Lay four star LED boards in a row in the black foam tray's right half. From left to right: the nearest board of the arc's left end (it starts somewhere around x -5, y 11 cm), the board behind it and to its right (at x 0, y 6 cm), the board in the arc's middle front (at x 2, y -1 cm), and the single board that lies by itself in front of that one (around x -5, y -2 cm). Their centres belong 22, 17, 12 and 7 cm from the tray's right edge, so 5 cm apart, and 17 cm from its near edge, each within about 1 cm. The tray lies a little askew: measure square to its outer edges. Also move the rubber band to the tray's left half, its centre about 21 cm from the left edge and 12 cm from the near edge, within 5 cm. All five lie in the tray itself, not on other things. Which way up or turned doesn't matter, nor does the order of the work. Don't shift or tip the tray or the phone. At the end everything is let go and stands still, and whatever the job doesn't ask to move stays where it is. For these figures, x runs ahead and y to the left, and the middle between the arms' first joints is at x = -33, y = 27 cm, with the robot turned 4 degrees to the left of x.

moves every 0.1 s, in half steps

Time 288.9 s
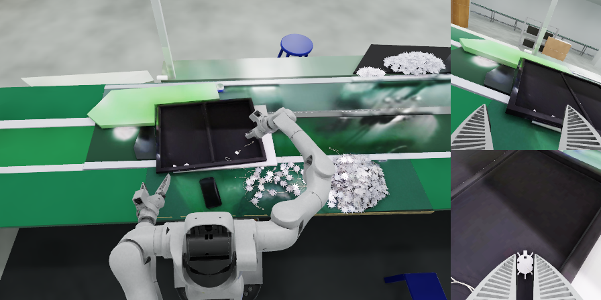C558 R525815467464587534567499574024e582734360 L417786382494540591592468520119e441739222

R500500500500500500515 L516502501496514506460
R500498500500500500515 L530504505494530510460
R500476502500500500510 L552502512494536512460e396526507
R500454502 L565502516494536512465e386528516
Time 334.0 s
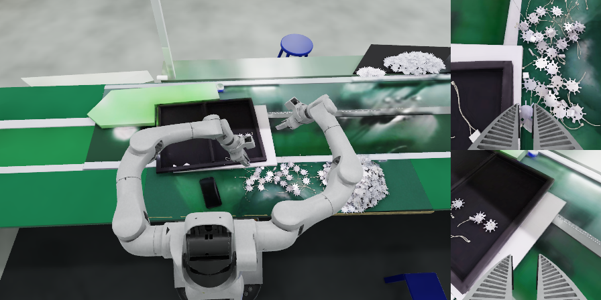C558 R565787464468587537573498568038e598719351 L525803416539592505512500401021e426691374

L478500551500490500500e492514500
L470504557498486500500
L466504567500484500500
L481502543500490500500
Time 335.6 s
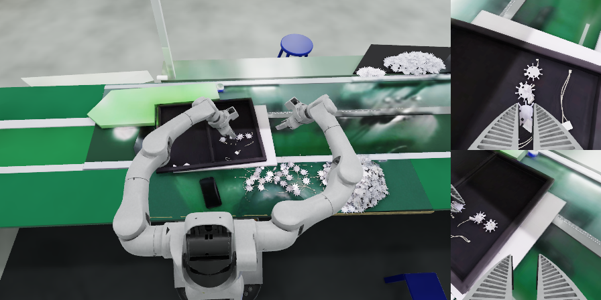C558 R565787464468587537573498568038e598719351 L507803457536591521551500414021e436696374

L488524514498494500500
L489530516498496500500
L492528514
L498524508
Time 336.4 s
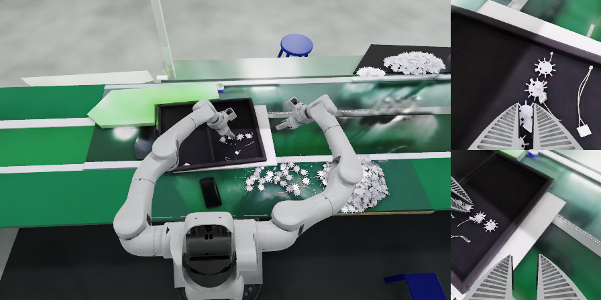C558 R565787464468587537573498568038e598719351 L505810461536591522553499415021e443701373

L498514498
L496516500
L498516500
L498514498
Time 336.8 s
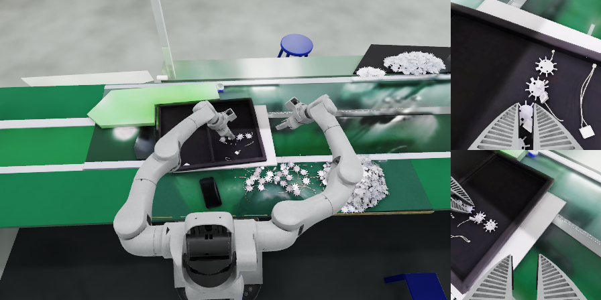C558 R565787464468587537573498568038e598719351 L505812462536591522553499415021e445702373

L498510498e494502502
L496508498
L498508494
L496506496
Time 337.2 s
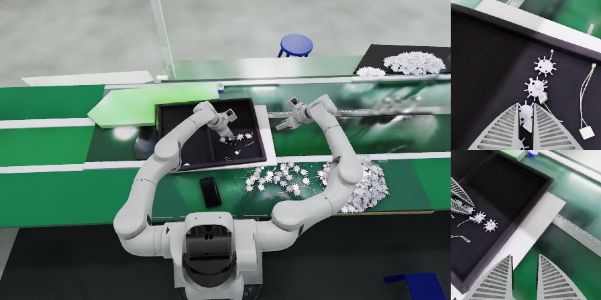C558 R565787464468587537573498568038e598719351 L506813461536591521553499415021e445702373

L496504498
L496504500
L496504500
hold
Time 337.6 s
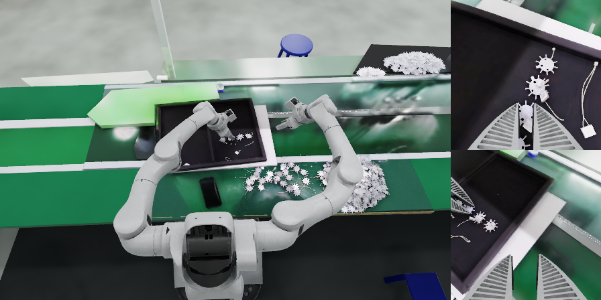C558 R565787464468587537573498568038e598719351 L505813461536591521553499415021e445702373

hold
hold
hold
R500500500500500500483 L500500500500498500519
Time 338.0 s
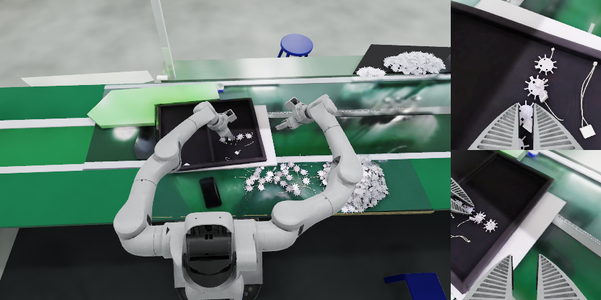C558 R565787464468587537573498568033e598719351 L505813461536591522553499415024e445702373

R500500500500500500483 L500498500500498500519
R500500500500500500493 L500476500500500500512
L502452502
R488496492 L490430506
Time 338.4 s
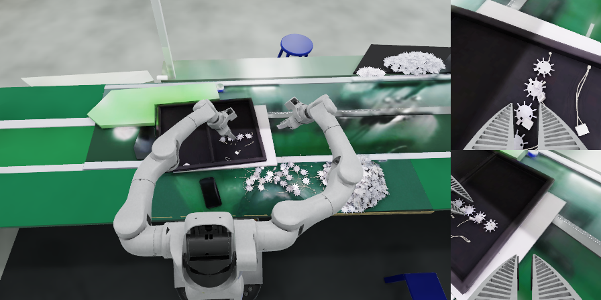C558 R565787464468587537573498568020e598719351 L505808461536591521553499415038e441700373

R476492487498498498500 L480424505
R469492485496498496500 L472426505
R455502479494500494500 L454448502
R441514474494500492500 L438466498502498498500
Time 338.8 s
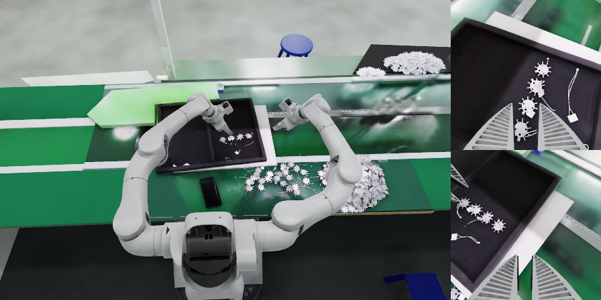C558 R558787460471589534573498568020e597719353 L499797460536591521553499415038e431694374

R431516470492498492500 L426476494e400502495
R453516478494498494500 L446484498
R451512478494498496500 L444498492500498500500
R443516472492498494500 L438494488
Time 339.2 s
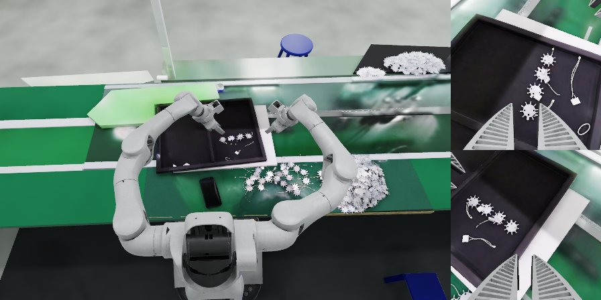C558 R548790456475592530572497569020e594720356 L488793459537590522553499415038e416695373

R431522468492498492500 L426492490502496500500
R449516478494498496500 L448494494
R449518474494498496500 L446494492
R443520470492500492500 L438492488500500498500
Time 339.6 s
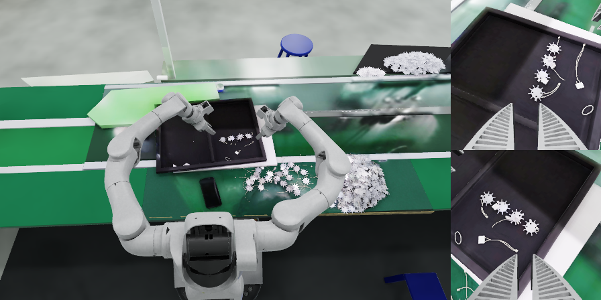C558 R536796448478595523571499570020e590719360 L476793457537590523554499416038e405695370

R439504480496498490500 L428490488
R462486501 L448488496
R462496495498500494500 L448488498504498500500
R453512478492500492500e469466527 L438486494
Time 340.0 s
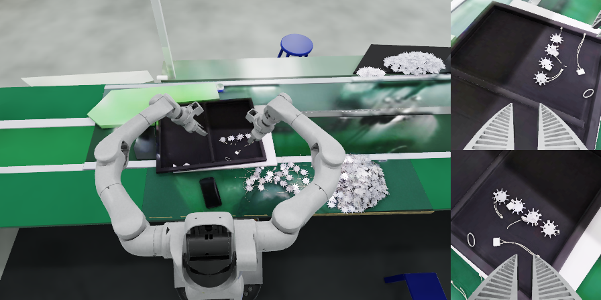C558 R526799443483597519571499570020e585713365 L465791455538590523555499416038e395694366

R443502486496498492500 L424486495502498498500
R462494499 L450490498
R464506489496498494500 L450488498
R455514477492500490500e457474527 L440486492504500498500
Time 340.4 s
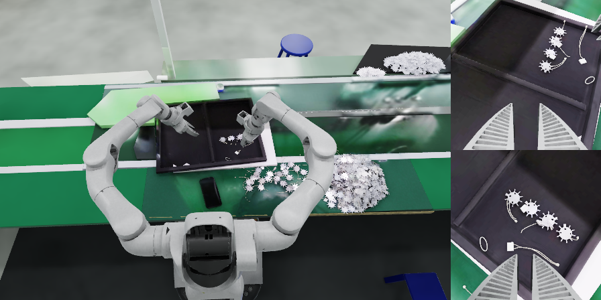C558 R518801440487598515571499571020e578710370 L453790453539589524555498416038e387693361

R447506482494498492500 L432486496
R446500492496498492500 L430488494
R445510480492498490500 L430486492502498498500
R457508483494498492500 L442486496
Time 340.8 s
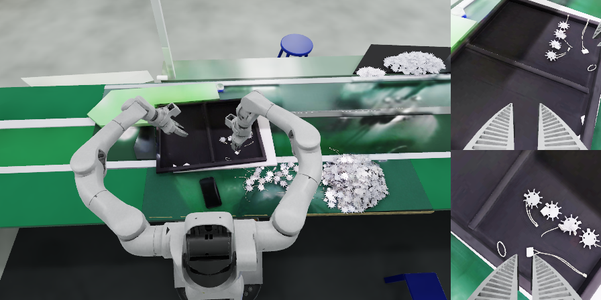C558 R507803435492599510570498572020e567706375 L440788451540588525556498417038e380692354

R458506487494498490500 L440488496
R455512481490498488500e421468521 L434486492504498500500
R462500489494498492500 L452488498e475506473
R462500497496498494500 L456490495502498498500
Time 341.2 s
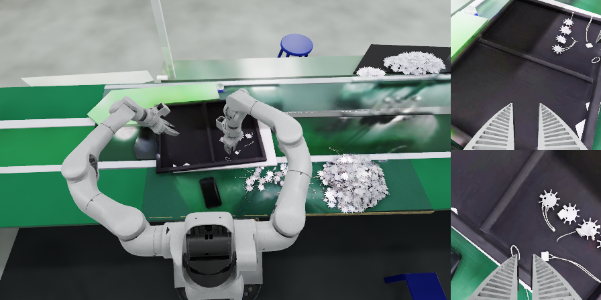C558 R500806432499600503569498572020e555702378 L429786450541587527556499417038e375692349

R468518491494498492500 L450498488
R478512493496498494500 L458498495
R488514496 L464494499504498500500
R494520498e492484500 L462492497
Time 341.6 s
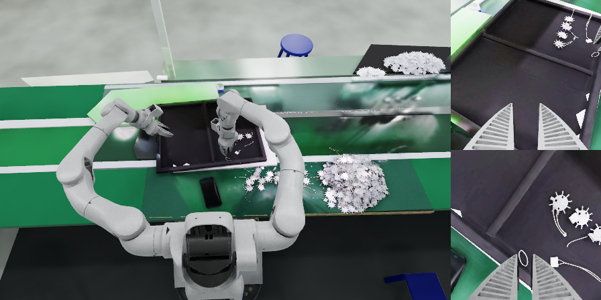C558 R496809430502600501568498573020e547702379 L423785449541587527557499418038e372692346

R494520498e494478500 L468494497
R484504507 L474496497502500498500
R490506502 L474494499
R496510498 L474498499
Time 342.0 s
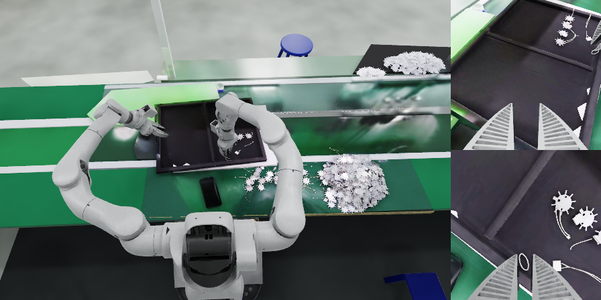C558 R496812430502600501568498573020e546699379 L416784448543586528557499418038e370692343

R498510498e496478500 L482498499500498500500
R498508496e494470498 L484498501
R488490506 L486498500502498498500
R492494502 L486498500
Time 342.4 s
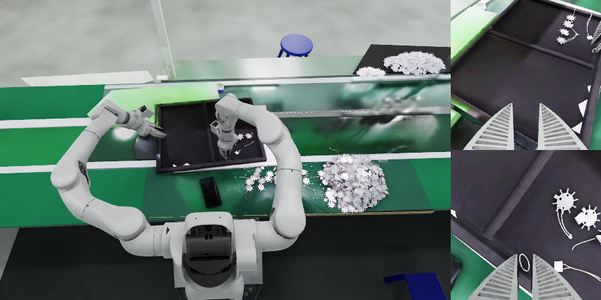C558 R496813430502600501569498573020e546697379 L414784447543586529557499418038e369692342

L488498498
Re492478498 L490496500
Re492472498 L492496500
R492492506 L496498502
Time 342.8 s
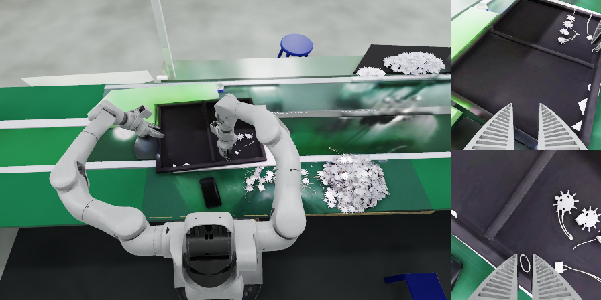C558 R495813430502600501568498573020e545694379 L412784447543585529558498418038e369692341

L498498502
R504502500 L498498502
R504502500 L498498502
L498498502
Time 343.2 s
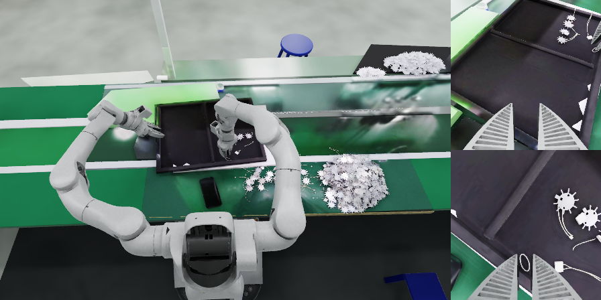C558 R496813430502600501568498573020e545694379 L412784447543585529558498418038e369692341

hold
hold
hold
hold
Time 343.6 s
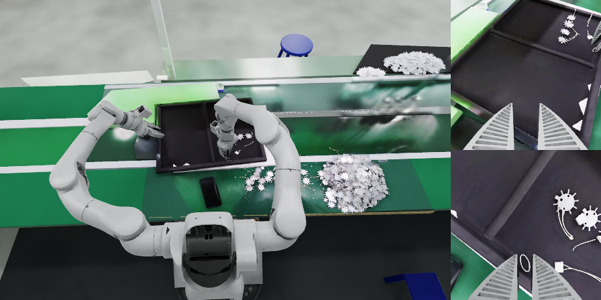C558 R495813430502600501568498573020e545693379 L412784447543585529558499418038e369692341

R500510500
R502516500
R502518498
R504518498
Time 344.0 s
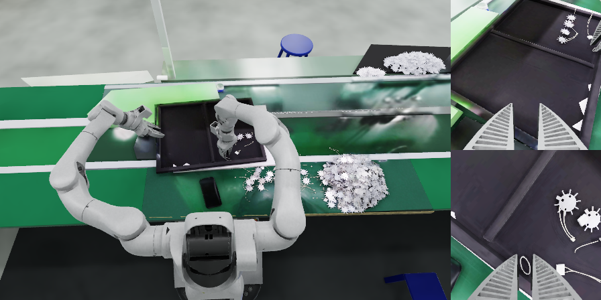C558 R495815430501600501569498573020e544694379 L412784447543585529558499418038e369692341

R504516498e494494500
R506516500e492492498
R494504500
R498508498
